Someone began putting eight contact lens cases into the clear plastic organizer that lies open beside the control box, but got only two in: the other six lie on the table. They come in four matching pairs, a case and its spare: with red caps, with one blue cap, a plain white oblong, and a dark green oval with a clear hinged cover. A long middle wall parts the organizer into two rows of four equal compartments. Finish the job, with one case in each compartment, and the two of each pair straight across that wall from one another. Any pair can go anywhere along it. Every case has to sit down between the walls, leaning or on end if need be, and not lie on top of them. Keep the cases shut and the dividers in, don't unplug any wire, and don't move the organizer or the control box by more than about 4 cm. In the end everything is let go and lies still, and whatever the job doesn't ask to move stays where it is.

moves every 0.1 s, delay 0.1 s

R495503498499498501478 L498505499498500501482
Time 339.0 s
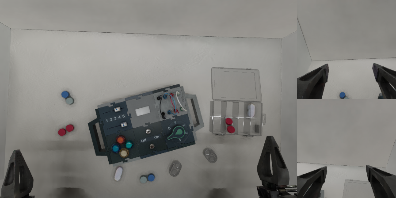C587 R573572235494525597400502493069 L432573227498518598600508500069

R489507496498497502478 L496511499496499502482
R484511491495496506487 L492519499492499506489
R478514488492495511500 L486525499489498509500
R473519485489494514500 L482531499485499512500
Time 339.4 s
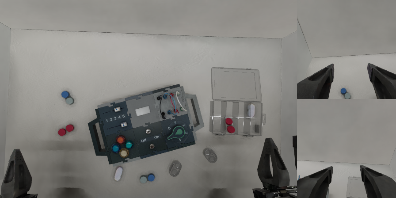C587 R570575234490528596400497491048 L431577226498523597599512499051

R469522484486494516500 L482533500483500514500
R465524484485494514500 L485533500483502514500
R463525485484493513500 L487529501484503513500
R472519488488495509500 L490518503489502510500
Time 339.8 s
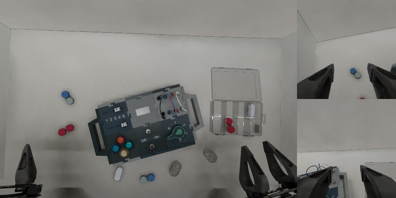C587 R560582228478540589403478486048 L427590225495542590596526493051

R472521488487495507500 L491516503490503508500
R469521487486495506500 L491518502489504508500
R469520487487495504500 L491516502489503507500
R469519486487494501500 L492516502489504507500
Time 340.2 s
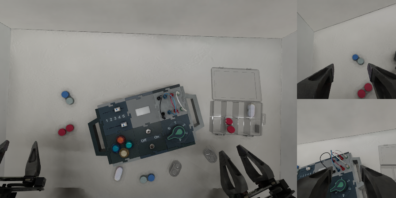C587 R551590223468551580408464486048 L425598225494555583593534484051

R468518486488493499500 L493517502489505507500
R469516487489493498500 L493517502489504505500
R469516486489493498500 L493517502489504504500
R469518484487493499500 L493518501488504504500
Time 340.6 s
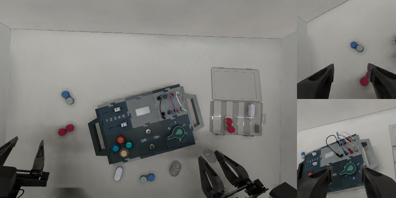C587 R541598218463563568409460488048 L424606224494567574588539472051

R469518484487494499500 L494517501489504503500
R469518482487495499500 L494517501489505503500
R468519481487495498500 L495518501489505504500
R470518481487495497500 L495517501489504503500
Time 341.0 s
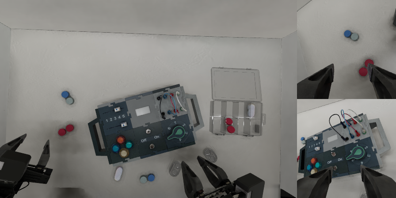C587 R532605211461574555409460490048 L424613223496577563583538459051

R470519481487496495500 L495517500489506504500
R470520480487497494500 L495517500489506504500
R470519480488497494500 L495517500489506504500
R471520479489498493500 L495517501489507503500
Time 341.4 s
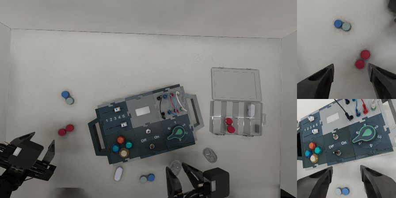C587 R523614203465585540407464494048 L423621222497586551578534447051

R470519480490499492500 L495517501489508503500
R470519480491499491500 L494517500489506503500
R469519481493500490500 L494517500489506503500
R467518482494501490500 L494518501488508503500
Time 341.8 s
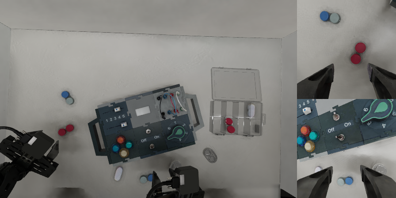C587 R515622196475593528403474500048 L423629221498593538571528435051

R469516483495501491500 L495516502489508502500
R469516485497502492500 L494516501489507502500
R467517485499503492500 L493517501489508502500
R467516485500503492500 L493516502490508502500
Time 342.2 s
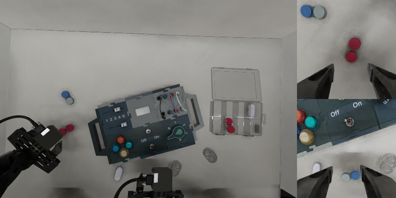C587 R505630190488597522401486506048 L422636220500597523563518424051

R465515486502503493500 L493515502490507501500
R465515487503504493500 L493515503490507501500
R463514487504504494500 L493516502490508501500
R463514487505504496500 L493512503493506501500
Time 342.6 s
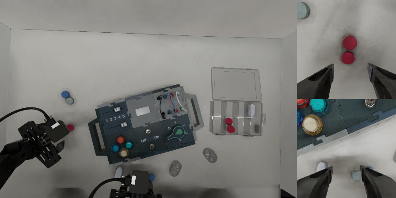C587 R495637185499597524401496512048 L421643219500600509554508416051

R467512488505503497500 L494508503495504500500
R470508489505503498500 L493504504497503500500
R475505491505502499500 L494503503498502500500
R479501493504501500500 L494500503499501500500
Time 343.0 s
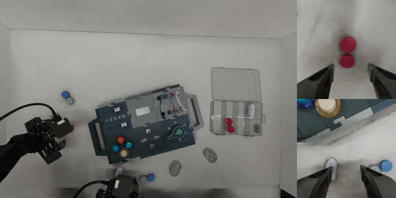C587 R485644182506596528402501518048 L421648219500600502549501413051

R483500495503501500500 L495498503
R484498495503502501500 L495497504
R485497495503501502500 L495496504
R486496495503500502500 L496495503
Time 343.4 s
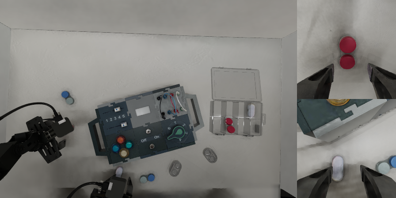C587 R481647180508595531402502521048 L420649219501600500547500412051

R487496495 L495495504
R487496496502500501500 L496495504
R487495496503501501500 L496495504
R489494496 L498496502
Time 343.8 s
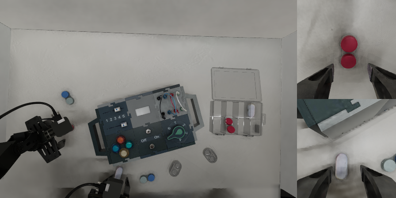C587 R479648179509594532403502523048 L420649220501600500548500412051

R490492497 L499496502
R492492498 L499497502
R494491499
R494490498
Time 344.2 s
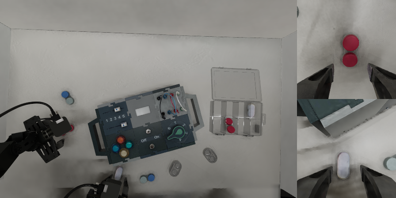C587 R478649179510594533403502523048 L419648220500600501548501412051

R494490498
R493491498
R495492500
R496494500
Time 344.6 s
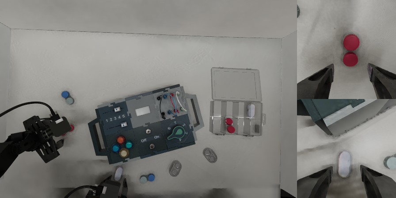C587 R477648178509594534403501523048 L419647220500600501548501412051

R498496500
R499498499
hold
hold
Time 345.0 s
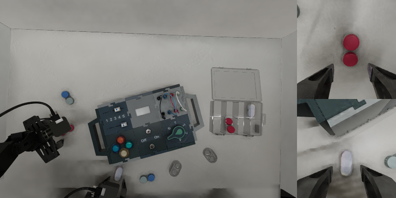C587 R477647178508594534403500523048 L419647220500600501548501412051

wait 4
R500509499 L500509499499501500500
R500518497499500500500 L499518498
R500524496 L499524498
R502527497 L500525498
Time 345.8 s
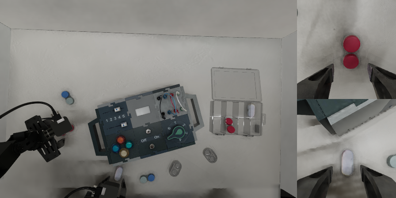C587 R476649178507594534403499523048 L419650220500600501547501412051

R503520498 L500517497
R501512499 L500509499
R502507500 L500505498
R502506499 L500504498
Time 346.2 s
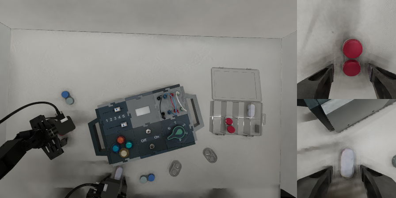C587 R476653177507594534403499523048 L419654220500600501547501412051

R502506500 L500504498
R502506500 L500504497
R502504500500500499464 L500502498499500500464
R501503500500500499464 L499502499499500501464
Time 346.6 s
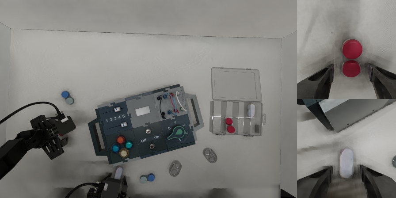C587 R476654177507594534403500523041 L419655220500600501547501412045

R500501499500500500477 L500501499499500501476
R500500500500500500490 L500500500500500500488
R500501499500500500490 L501501499500501500488
R500500500500500500490 L501501499500500500488
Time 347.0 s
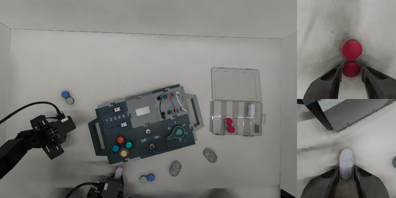C587 R476655177508594534403500523022 L419655220500600500547501412027

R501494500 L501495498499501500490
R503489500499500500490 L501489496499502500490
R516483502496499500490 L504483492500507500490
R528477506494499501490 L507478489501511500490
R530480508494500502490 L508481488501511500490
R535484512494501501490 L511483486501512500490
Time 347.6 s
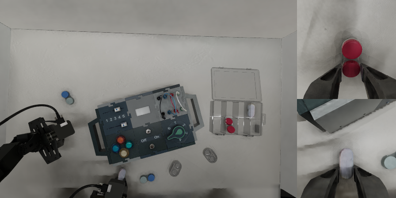C587 R481650177507595530402500521020 L419651217500600500541500409027

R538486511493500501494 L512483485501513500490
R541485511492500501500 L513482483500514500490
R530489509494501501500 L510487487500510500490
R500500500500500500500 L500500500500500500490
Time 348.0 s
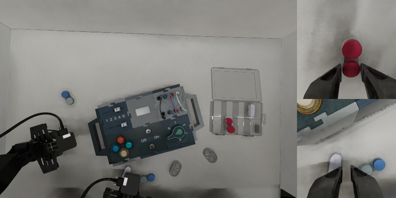C587 R492645181505597522402501520012 L423646213500600500528500404027

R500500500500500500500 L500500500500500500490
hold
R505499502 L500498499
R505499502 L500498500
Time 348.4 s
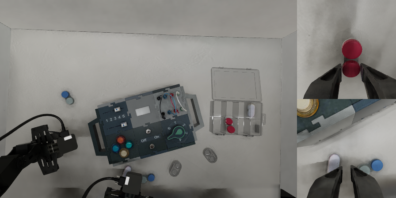C587 R492645181505597522402501519012 L423646213500600500527500404027

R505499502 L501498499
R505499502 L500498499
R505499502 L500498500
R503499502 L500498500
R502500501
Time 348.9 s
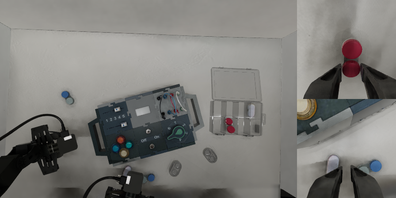C587 R493645181505598522402501520012 L423646213500600500526500404027

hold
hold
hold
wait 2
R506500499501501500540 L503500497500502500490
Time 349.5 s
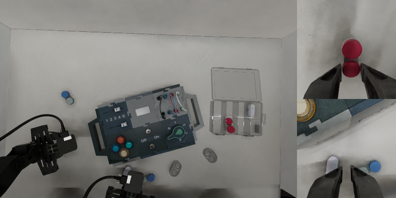C587 R493644182505598521402501520012 L423645213500600500526500403027

R512501500501501500540 L506500495500504500490
R524501501504503499538 L511500491500510500490
R533500501507506498519 L516500488500515500490
R539500501509507497508 L518499488500519500490
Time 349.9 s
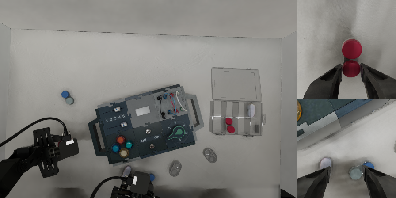C587 R499645182506597524403501523059 L425645210500600500519500402027

R541500501510506497500 L518499488500520500490
R532501499507503497500 L513499490500515500490
R532501499507503497500 L513499490500515500490
R537502499508505496500 L514498488500517500490
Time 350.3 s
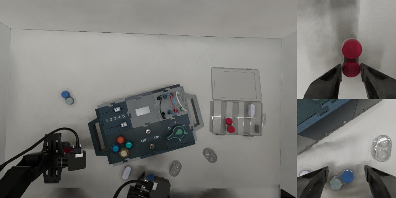C587 R512644183511594533405500531063 L430645206500600500497500400027

R531501499507504497500 L513499490500515500490
R533502499507504496500 L515498489500516500490
R538504500508504496500 L516498487500519500490
R529504499506503496500 L513499490500515500490
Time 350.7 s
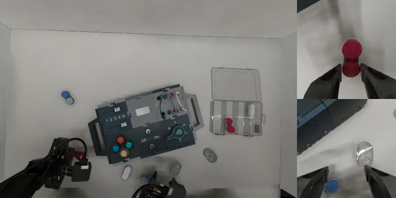C587 R523644183516590540408499538063 L435644203500600500478500403027

R523504499505502497500 L513499489500515500490
R521505499505502497500 L515498487500518500490
R517505499503501497500 L519497484499522500490
R509504498501499497500 L519497484499523500490
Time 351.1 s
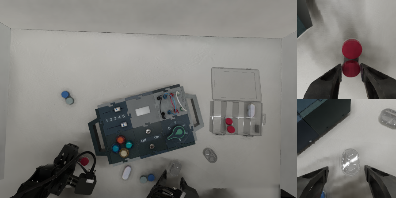C587 R530645184519587545409498542063 L440642199500600501457501410027

R505503498 L519498483499523500490
R505503498 L518498482499523500490
R504503499 L519499482499523500490
R504503499 L519499482499522500490
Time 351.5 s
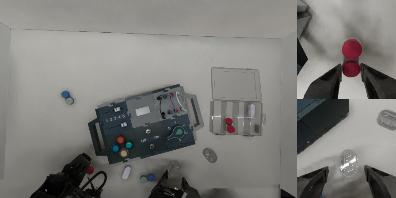C587 R531645184519587545409498542063 L446641195500600502433501426027

R504503498 L519500482499523501490
R503502499 L518501482499523501490
L518502482499523501490
L518502482498523501490
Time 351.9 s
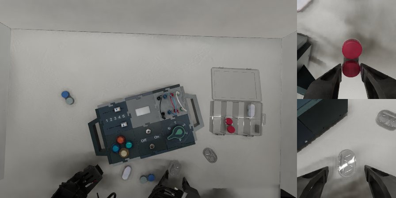C587 R532646183520587545409499541063 L453640189501600502415501447027

L518503482498523501490
L518505482499523501490
L517507481499523501490
L517509482499523501490
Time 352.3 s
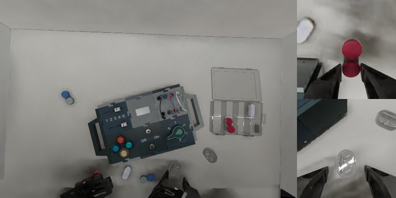C587 R532646183520587545409500541063 L460640184501600502404501474027

L516511482498523501490
L513513483498521501490
L509510488499514501490
L506510490499512501490
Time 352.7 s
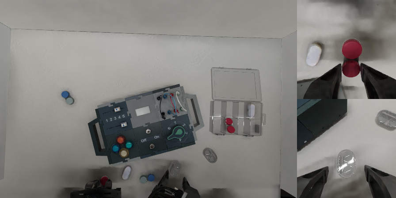C587 R532646183520587545409500541063 L466643179502600502400502500027

L505511490499512502490
L504511491498511502490
L504510491498510502490
L502508493499506501490
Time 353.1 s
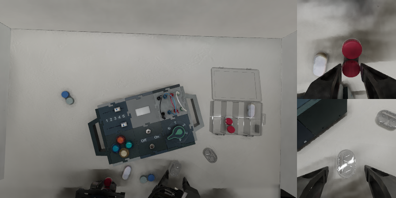C587 R532646183520587545409500541063 L469645177501600501401501514027

L503507494499506501490
L502508494499507501490
L502510493499508502490
L501508495499505501490
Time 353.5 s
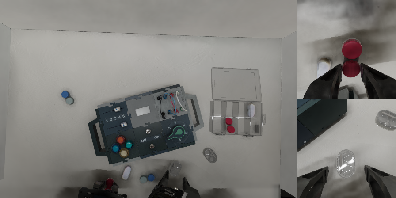C587 R532646183520587545409500541063 L470647176502600501402501522027

L500505496499503501490
L499503497
L498503497
L498503497
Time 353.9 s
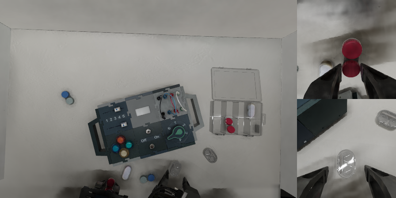C587 R532646183520587545409500541063 L471648176502600501403501525027

L498503497
L498503498
L500502498
hold
hold
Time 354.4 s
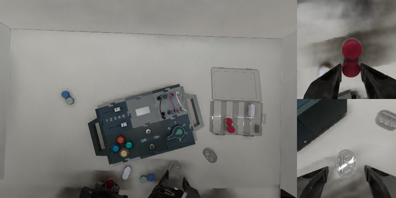C587 R532646183520587545409500541063 L470649175501600500403500525027

hold
hold
R500509500 L500507502
R500518500 L502514503
R499522499 L502518503
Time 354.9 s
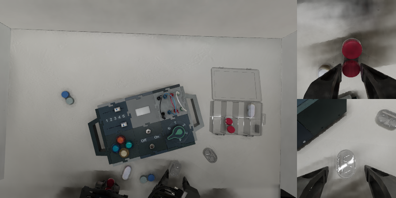C587 R533647183521587546409500542063 L470650175500600500403500526027

R499522499 L502517502
R498513500 L502511503
R497506500 L502504503
R496501501 L502500502
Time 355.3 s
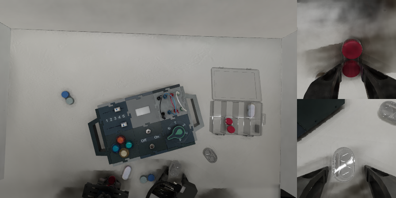C587 R533654183521586546409501542063 L470655175500600500403500526027

R496500500 L502500502
R496500500 L502500502
R496501500 L501500502
R497500501501500501464 L501500502500500500514
R498500500501500501464 L501500502500500500514
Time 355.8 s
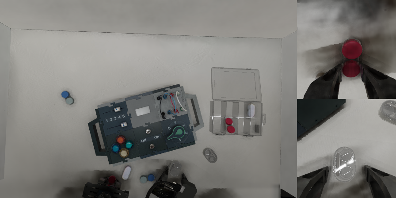C587 R533654183521586546409500542057 L470655175500600500403500526028

R498500500500500500477 L501500502500500500511
R499500500500500500489
R499500500500500500489
R500500500500500500489
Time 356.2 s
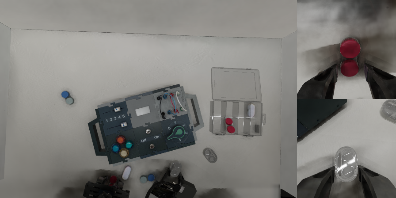C587 R532654183520586546409499542039 L471655175500600500403500526040

hold
R501495500 L499496500
R501490500 L500492500
R502480501497504505490 L500483501501498500500
R504472502495509510490 L500476501501497500500
R512468506493514513490 L498469503501495500500
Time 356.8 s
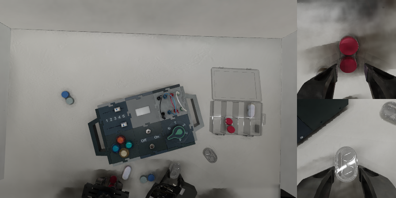C587 R531649183518588544410497543039 L471652176500600500403500525040

R517468508492516514490 L496465504500493500500
R521473511491516513490 L493463507500491500500
R522478512492515513490 L492461511501489499500
R516487508495511509490 L494473509501492499500
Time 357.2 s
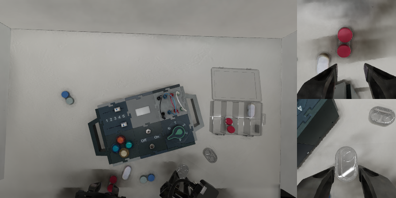C587 R536639186510594533419489557039 L468640177499600500402499518040

R515491507495509507490 L492475512500492499510
R514492507495508507490 L489473516500492500510
R513493509496508507490 L490475516500492500506
R514495509496509507490 L486481520500492500500
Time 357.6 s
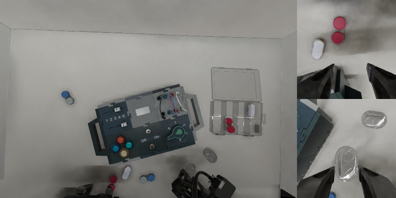C587 R541635189504596526426485566039 L465631181499600500400499508049

R514495509495508507490 L482485526500492500500
R512496508496508506490 L485489524501492499500
R512497508496508506490 L484493526501492499500
R512497509496507507490 L483496530501492499500
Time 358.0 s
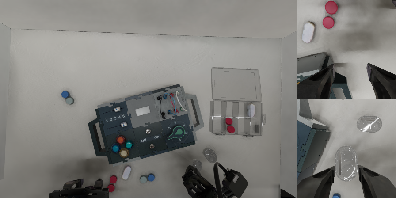C587 R545633192499598521433484573039 L459627189499600500400499499049

R512497509497507506490 L484498526500492500500
R511497511497508506490 L483501528500491500500
R511496511497508507490 L482504530500491500500
R510496512498508506490 L483504529501492500500
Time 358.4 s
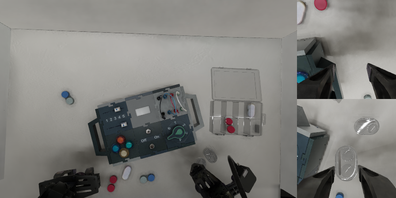C587 R548632194493599516439483577039 L452626198499600500401499489049

R510496514497508507490 L483507530501492499500
R510495516497508508490 L483509532500492499500
R511496516497509507490 L485508530501492500500
R513497517496510508490 L484510530501492500500
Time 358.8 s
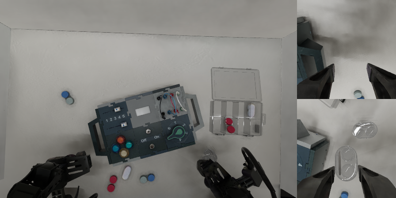C587 R552631198487598512447483583039 L445629208499600500402499479049

R514497520496510509490 L484511533501492500500
R514497520496510508490 L484511529501492500500
R515497522496512509490 L485511531501492499500
R516498524494512511490 L485513533501491499500
